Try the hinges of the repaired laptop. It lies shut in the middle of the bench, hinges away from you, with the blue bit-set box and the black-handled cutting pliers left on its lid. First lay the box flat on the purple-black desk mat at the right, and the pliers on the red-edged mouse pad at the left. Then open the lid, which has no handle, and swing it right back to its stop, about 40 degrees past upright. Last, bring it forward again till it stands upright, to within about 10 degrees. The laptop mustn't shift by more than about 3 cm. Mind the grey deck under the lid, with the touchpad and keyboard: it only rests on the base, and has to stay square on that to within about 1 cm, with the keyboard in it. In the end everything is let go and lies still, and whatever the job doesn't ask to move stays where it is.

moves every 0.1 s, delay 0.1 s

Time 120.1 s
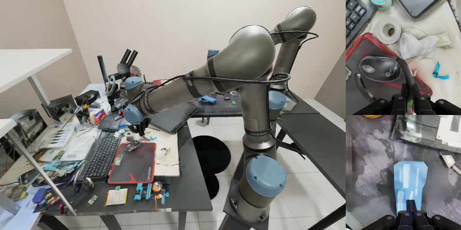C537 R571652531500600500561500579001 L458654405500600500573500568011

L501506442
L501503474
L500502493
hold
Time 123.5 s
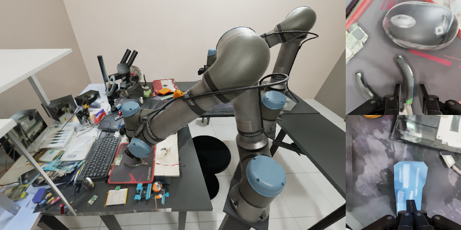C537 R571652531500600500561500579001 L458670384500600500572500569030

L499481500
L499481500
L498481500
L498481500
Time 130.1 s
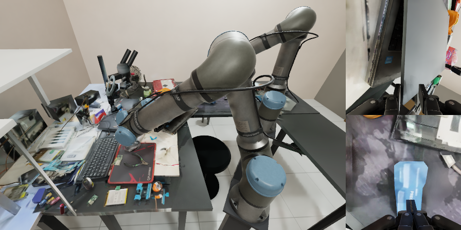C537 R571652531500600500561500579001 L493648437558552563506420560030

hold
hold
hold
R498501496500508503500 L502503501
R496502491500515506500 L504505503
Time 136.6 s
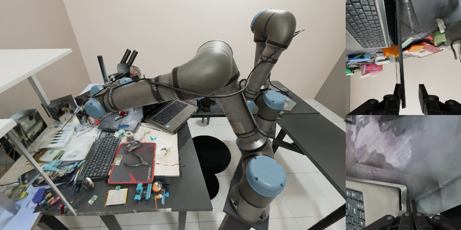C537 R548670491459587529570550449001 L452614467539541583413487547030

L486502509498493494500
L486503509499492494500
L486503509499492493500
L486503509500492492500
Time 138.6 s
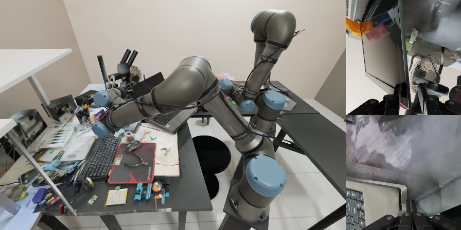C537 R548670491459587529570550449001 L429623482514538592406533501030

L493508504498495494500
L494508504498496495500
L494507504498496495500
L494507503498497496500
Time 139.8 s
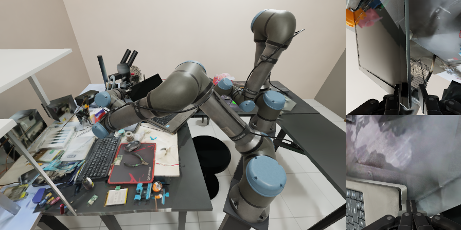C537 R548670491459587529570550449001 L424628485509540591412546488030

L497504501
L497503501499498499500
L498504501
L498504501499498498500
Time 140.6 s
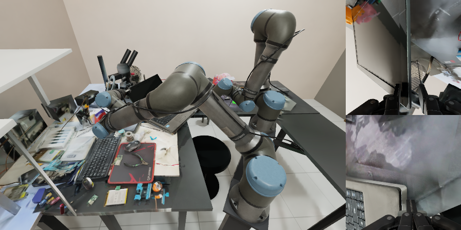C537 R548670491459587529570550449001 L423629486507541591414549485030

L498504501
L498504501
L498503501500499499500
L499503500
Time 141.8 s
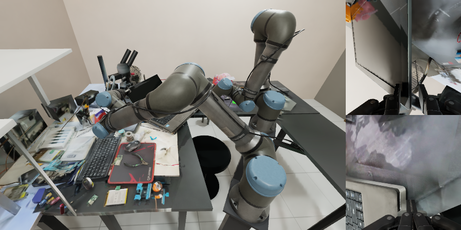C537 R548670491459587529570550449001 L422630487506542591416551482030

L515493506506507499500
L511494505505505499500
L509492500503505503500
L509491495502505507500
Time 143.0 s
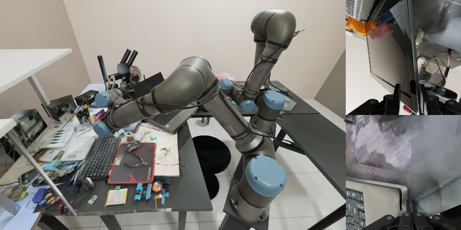C537 R548670491459587529570550449001 L433623483518536592406533505030

L512487491502505510500
L512487491502505510500
R501499500 L512488490502505509500
R502499499 L513488490502506509500
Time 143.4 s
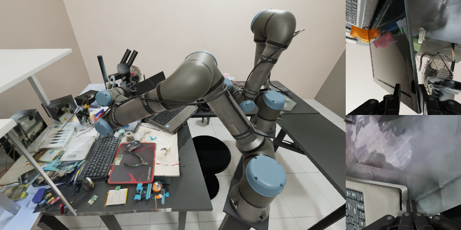C537 R548670491459587529570550449001 L438620480519537591403522511030

R503498498 L513489490503506509500
R503498497 L513490490503506508500
R502498498 L508492494502504505500
R502496498 L508492493502504506500
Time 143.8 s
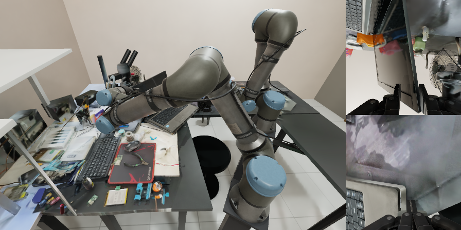C537 R549669491459587529570550449001 L442618477522537590403512519030

R503492497 L510492492502505507500
R505489496 L513492489502506509500
R505488496 L513492490502506508500
R503492498 L508494493501503505500
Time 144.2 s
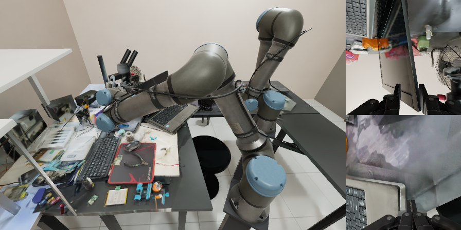C537 R550667490460587529570550449001 L446616474525537590403504525030

R503490497 L509494493501503506500
R503489497 L510495492501504506500
R504484496 L514495489501506509500
R504485497 L513495489501505508500
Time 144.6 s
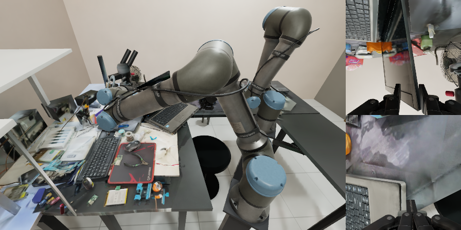C537 R551663489460587529570550449001 L449615471526538589405496530030

R502489497 L509496493500503506500
R502490498 L504496497500501503500
R502489498 L500497499
R503485497500500500540 L496495500
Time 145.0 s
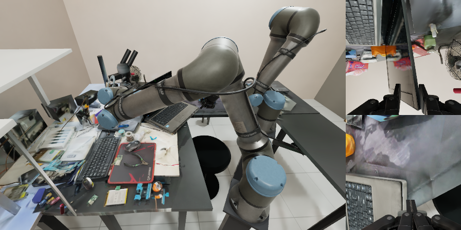C537 R553659488460587529570550449001 L452615469527540588406491533030

R502485497500500500540 L492495500
R502486497500500500540 L491492495
R501486498500500501540 L492491490
R501487498500500501540 L493489487
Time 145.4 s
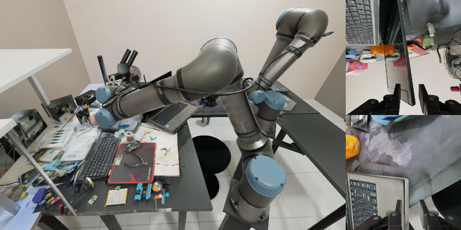C537 R554654487460587529570550449035 L450614468527540588406491534030

R501487498500500501540 L493486488
R501487498500500500534 L493487487
R501490498500500500521 L495490491
R501492498500500500508 L495490491501500500540
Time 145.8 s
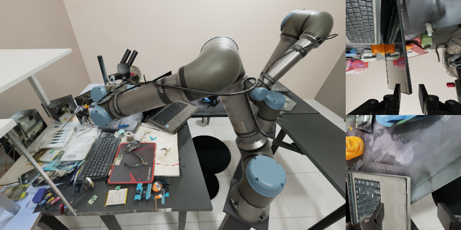C537 R555650487460587529570550449084 L448610464527540588406491534030

R501493498 L495489490501500500540
R501491499 L494486487501500501540
R500490499 L493486487500500501540
R500490499 L494487488500500501530
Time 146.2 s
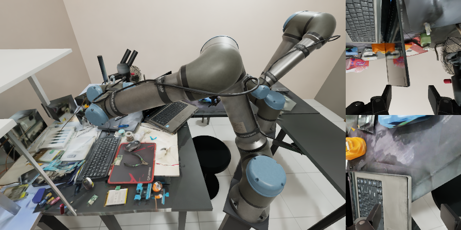C537 R555648487460587529570550449088 L446608460528539588406491534064

R500490498 L493487487500500500517
R501491498 L494487488
R501492498 L494488489
R500495499 L497492494
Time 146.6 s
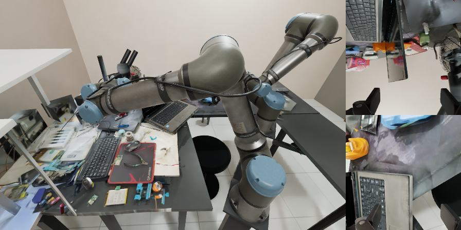C537 R556645486460587529570550449088 L444604456528540587406491534088

R499498500 L498496497
L499497500
L499497500
L500498500
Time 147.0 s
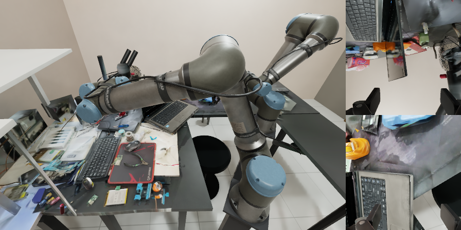C537 R556644486460587529570550449088 L443603455528540588406491534088

L500498500
L500498500
hold
hold
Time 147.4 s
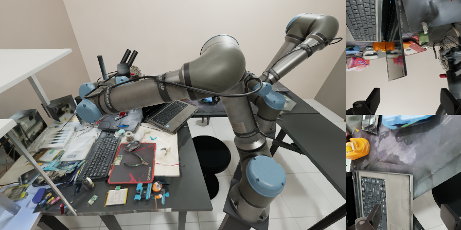C537 R556644486460587529570550449088 L443603455528540588406491534088

hold
hold
hold
hold
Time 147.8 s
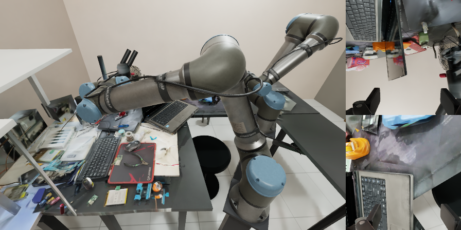C537 R556644486460587529570550449088 L443603455528540588406491534088

hold
hold
hold
hold
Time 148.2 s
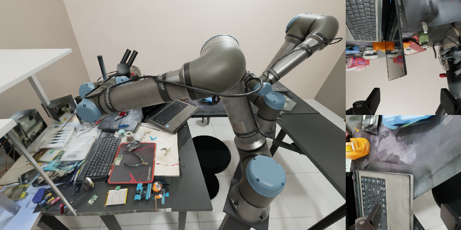C537 R556644486460587529570550449088 L443603455528540588406491534088

hold
hold
hold
hold
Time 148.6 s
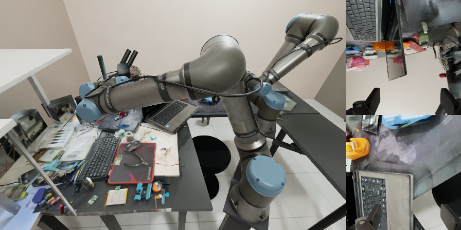C537 R556644486460587529570550449088 L443603455528540588406491534088

done
